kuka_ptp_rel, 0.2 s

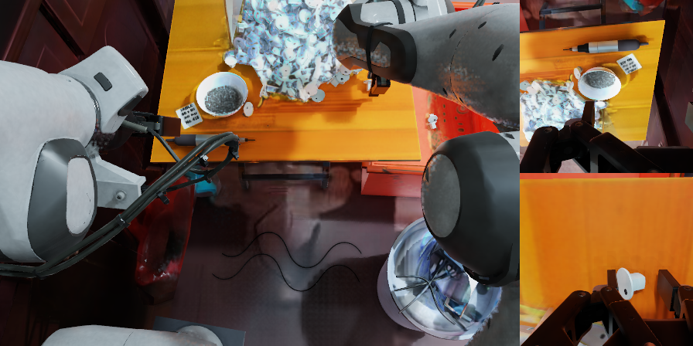R joints -2 27 12 -104 -7 131 -84, 640 -104 25, 0 1 -100, -99 -11 0, 45. L joints 4 -63 8 -162 4 127 5, 346 273 276, 46 1 -89, -2 100 1, 88. Camera 73 -1 810, 37 14 -92, 16 -98 -9

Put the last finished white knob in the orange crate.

R: PTP_REL {A1 -0.02, A2 -0.03, A3 0.03, A4 -0.04, A5 -0.02, A6 0.01, A7 0.05}
R: GRIP(4.6)
L: GRIP(88.8)
